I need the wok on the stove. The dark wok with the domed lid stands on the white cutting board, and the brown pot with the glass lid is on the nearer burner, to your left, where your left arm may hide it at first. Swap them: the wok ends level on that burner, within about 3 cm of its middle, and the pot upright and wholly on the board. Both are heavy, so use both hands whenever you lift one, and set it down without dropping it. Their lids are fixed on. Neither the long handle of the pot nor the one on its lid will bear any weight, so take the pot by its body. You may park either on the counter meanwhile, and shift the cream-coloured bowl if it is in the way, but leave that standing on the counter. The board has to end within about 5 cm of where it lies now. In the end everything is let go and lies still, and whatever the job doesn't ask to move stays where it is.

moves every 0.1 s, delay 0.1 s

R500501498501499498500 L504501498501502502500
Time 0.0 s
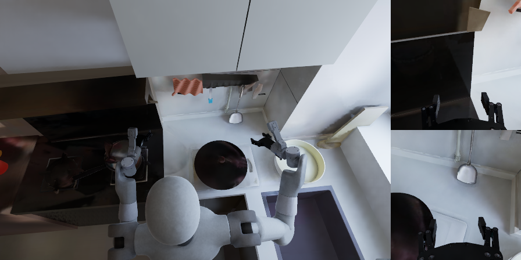C558 R584754399465557574590499543071e595759284 L422754414508527596600501492071e413779284

R500503496502497496500 L508502496501504505500
R500507491504495493500 L515505493502507510500
R501509488505493490500e506494475 L521505491504509513500
R500512486504492489500e507492472 L523508489504511514500
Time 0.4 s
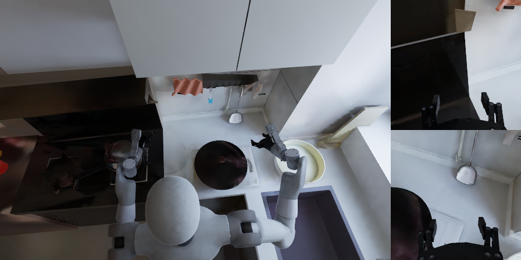C558 R584754397465556575587490548071e595759280 L426754412512524596598512485071e409778282

R502513485504493488500 L524508488503511514500
R501512485505492489500 L523509488503511514500
R500512485505492489500 L525508488504512514500
R500512485505493489500e501494475 L523509488504511515500
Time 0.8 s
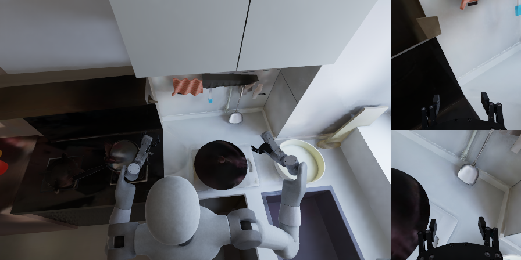C558 R584758392466556576578471556071e596757271 L436756408523522595590532471071e399775277

R499512485505492489500e502492474 L524509487504511515500
R501514484504492488500 L524509487504511514500
R501512485504492489500 L524509487504511514500
R500512485505492490500 L524510487504511514500
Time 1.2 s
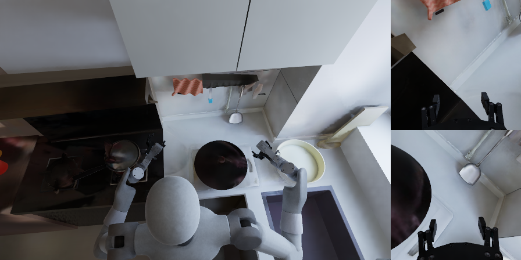C558 R584762386466555576564454561071e596755262 L446759403533521592575553461071e391771275

R500511485505493489500 L523508487504511514500
R500511485505493489500e497494478 L523508487504511515500
R500510485506492489500e497492478 L523508487504511515500
R501513484505492489500 L523509486504511514500
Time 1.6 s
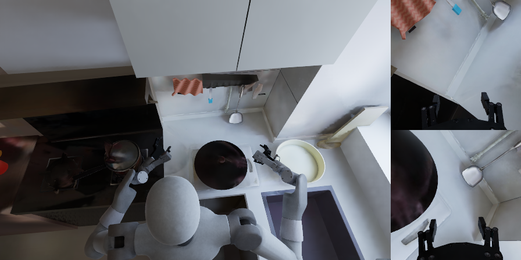C558 R584765381466553577548439563071e594755254 L456763397543524587555569454071e385766276

R501512485505493489500 L523509486504511514500
R500510486505493489500 L523509486504511514500
R500510485505493490500 L522508487505512514500
R500510485505493490500 L521509487505512514500
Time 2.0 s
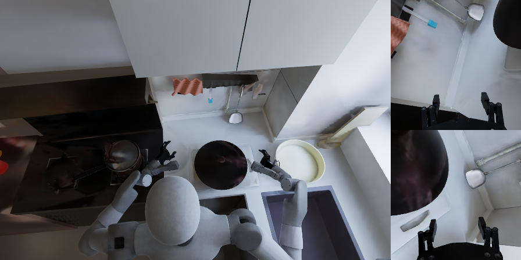C558 R584769375466553578529427562071e591754247 L465767392551528581532582452071e381762279

R500511485505492489500 L521510487504511514500
R500510486505492489500 L521510486504511514500
R501510486505493490500 L521509486505511514500
R500509486506493489500 L520510486505511514500
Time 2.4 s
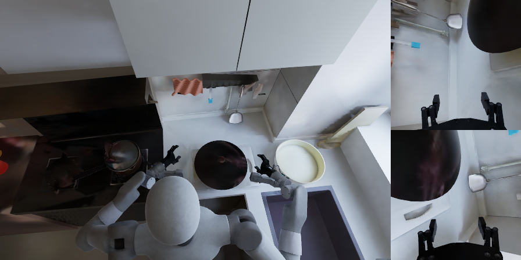C558 R583773370465552578509419558071e588754242 L474771386557534574506589454071e379759283

R500509485506492489500 L520510486504511514500
R499509486505493490500 L519510487504510514500
R501509488505494491500 L518508488504509512500
R500505491503496494500 L514505491503507508500
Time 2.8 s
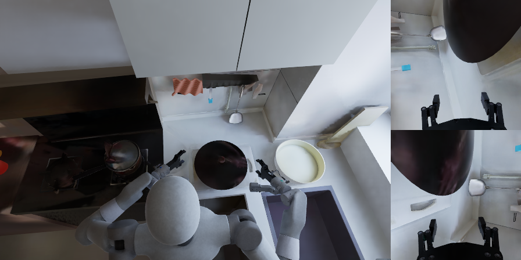C558 R583776364464551578488414550071e583754237 L482776381560542568481590461071e379758288

R501505492502497496500 L511504493502506506500
R500504493503496495500 L509504494502505506500
R501504494503497496500 L508504495502505506500
R501503496502498497500 L507503495501504505500
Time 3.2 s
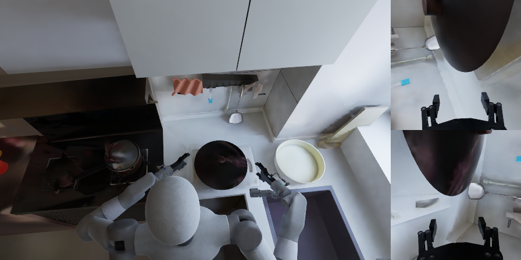C558 R583778361463550578479414546071e580755236 L486778377561546564469589466071e380757292

R501502497501499497500 L506502496501503504500
R501500498 L504501498
R500500498502499499500 L504501498501502502500
R500501497502498498500 L504502497501502503500
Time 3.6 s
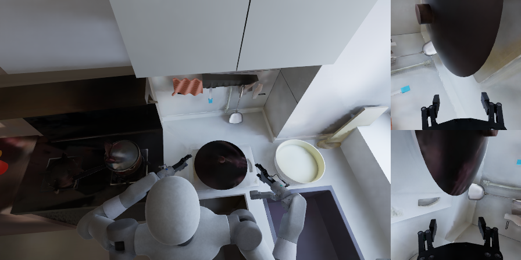C558 R583779360463550578475414544071e579756235 L488779376561548563463587468071e381757293

R501502497502498498500 L505503496501503503500
R501501498501499498500 L505502497501502502500
Re502495496 L502501499
Re503494496
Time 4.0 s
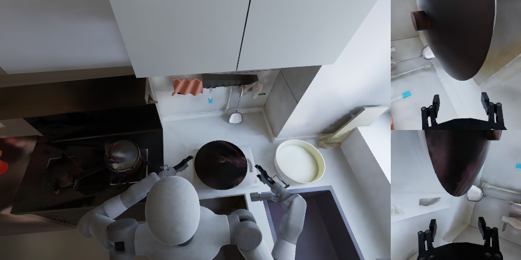C558 R583780359463550579472414541071e577757235 L489780375561550562459587471071e381757294

hold
hold
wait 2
R495506506 L503505505
R491511511 L507511509
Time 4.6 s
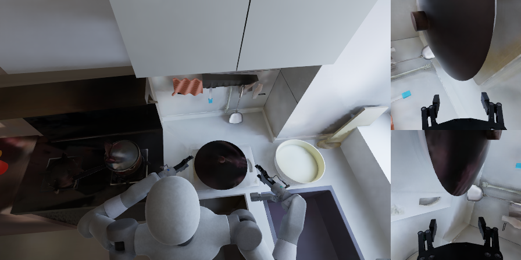C558 R583780359463550578471414542071e578756235 L490780375561550562459586471071e382757295

R486515518 L511517513
R485518521 L512519515
R489511515 L509513510
R491508512 L508510508
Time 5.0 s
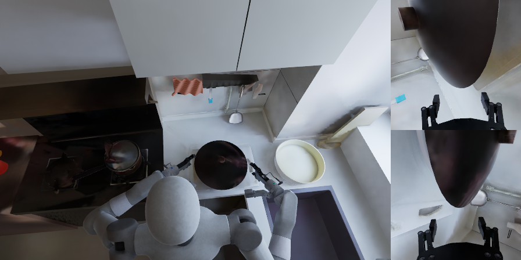C558 R578787366463551578470414542071e577761239 L493786380561550562459586471071e386760298

R492510512e501505507 L508510508
R491509511e501504507 L507510508
R494506508 L505507506
R495504507 L506505504
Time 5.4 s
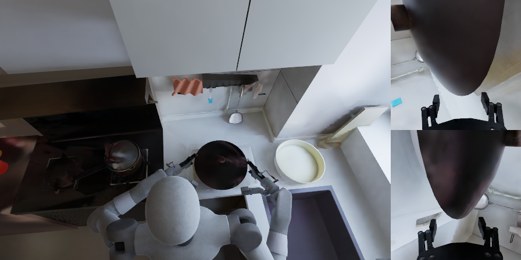C558 R575791370463550578471414542071e577763242 L496790384561550562459586471071e389762300

R495503507 L507504503
R495502506 L507503503
R497502504 L504502503
R497502503 L504501502
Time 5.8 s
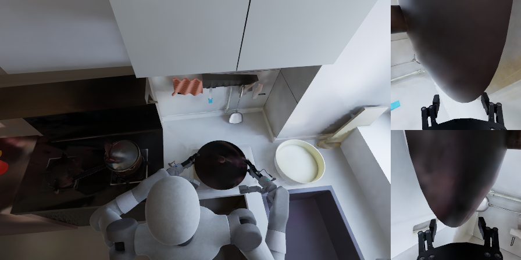C558 R573792372463550578471414542071e577764243 L498792385561550562459586471071e392762301

R497502503 L505501502
R496502504 L506501502
R496501504 L505502502
R498501502 L503501501
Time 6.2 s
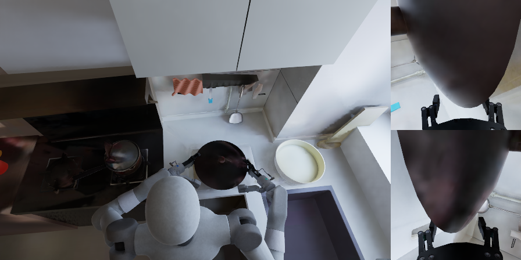C558 R571793373463550578471414542071e577765244 L500793386561550562459586471071e393763302

hold
hold
hold
R499500500501500500494 L502499500500501500494
R498499500501500500494 L503499499500501500494
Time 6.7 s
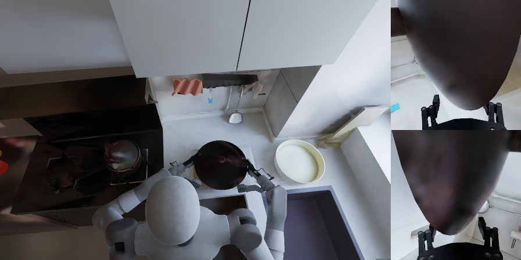C558 R571793374463550578471414541070e576765245 L501793386561550561459586471070e394763302

R496499500500499501489 L503499497500501500489
R496498500500499501489 L504499496500501500489
R496498500500499500489 L505498497500501499489
R495497500501499500489 L505497497500501499489
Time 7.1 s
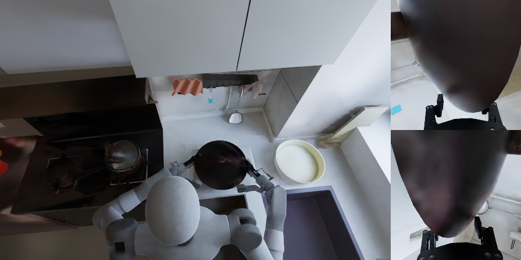C558 R570793374462550578471413541057e576765244 L502792385562550561459587471056e394763302

R495495501501499501489 L505496497500501499489
R496495501501499501489 L506494498501502498489
R497493501501499500489 L506489498501502498489
R497488501501499500494 L506485498501502498494
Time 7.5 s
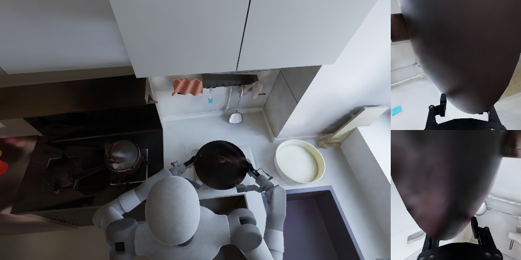C558 R569792374462549578472413541046e576765245 L502792385562550561459587471048e394763303

R495481502502498500489 L505477499501501498489
R493473503503498501489 L505471500502501498489
R481474512503496501489 L493471504503499497489
R468480520503493500489 L481477506503497497489
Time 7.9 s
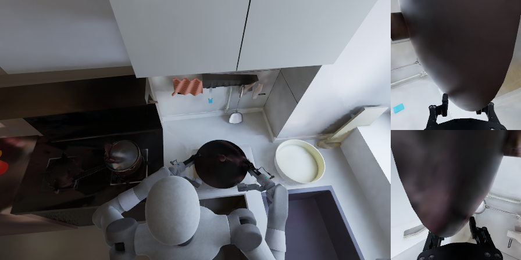C558 R569788374462550578471414542041e578764245 L501788385561550561459586470041e393762303

R471483517503493501489 L486484504502498498489
R473485519504492501489 L488488501502497498489
R469488524503490501489 L485489499502495497494
R470487522503491502494 L486489500502495497494
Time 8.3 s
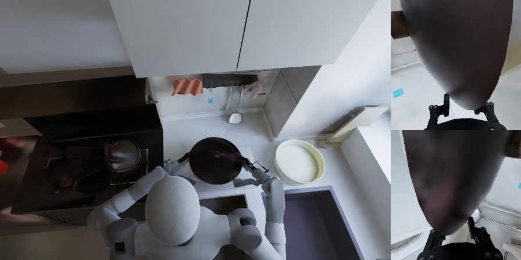C558 R561787381457551574468414540037e582765253 L491786388556550566461586468037e388760300

R470486523504491502494 L487488500502495497494
R467488525503490502494 L484488501502494498504
R469487522503491502504 L488489500502496498500
R469486521504491502500 L489488500502496498500
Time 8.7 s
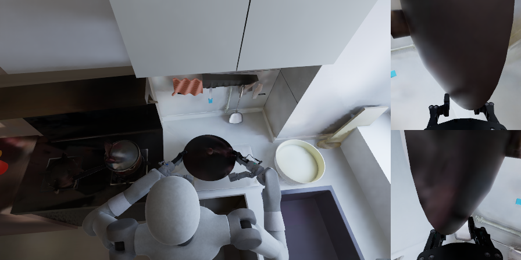C558 R551787389449551569464414537036e586766265 L481785389549550571464586463036e384759296

R465487522503490502500 L486489501502495497500
R465486521503490502500 L487489501503496497500
R465485521504490503500 L488488501503495498500
R463486523503490503500 L487488501503495498500
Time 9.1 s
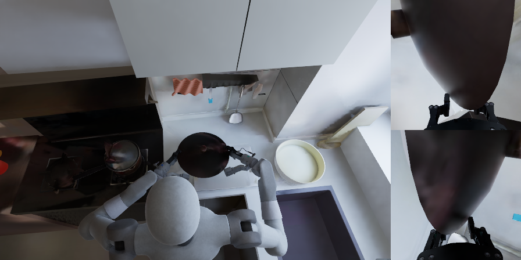C558 R542787397443551564460414533036e587767277 L471785390541550576468586460036e381758292

R464486521503490503500 L489488501503496498500
R463484521504490503500 L489488502503495497500
R461485522504490503500 L488487502503495497500
R463485520503490503500e491497534 L490487502503496498500
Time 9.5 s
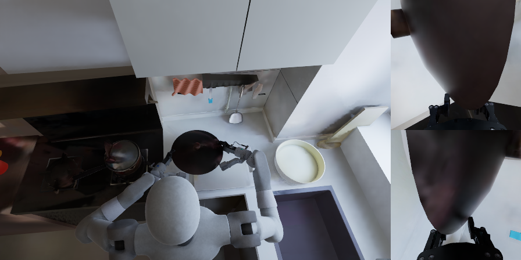C558 R531787406436551557457414529036e584767290 L462786391533550580473586457036e379757289

R462485519503490503500e490496534 L490488503503496498500
R460485520503490504500 L489488503503495498500
R461485519503490504500 L490487503503495498500
R460484519503490504500 L490487503503495498500
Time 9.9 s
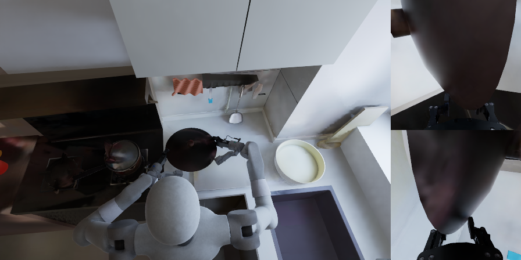C558 R521787414431552550454415524036e580766303 L454786392524550583478586454036e377756287

R457484520503490504500 L489488504503495498500
R458484518503490504500 L490488504503495499500
R458484518503490504500e484485534 L490489505504495499500
R456485519503489504500e483480536 L489489505504495498500
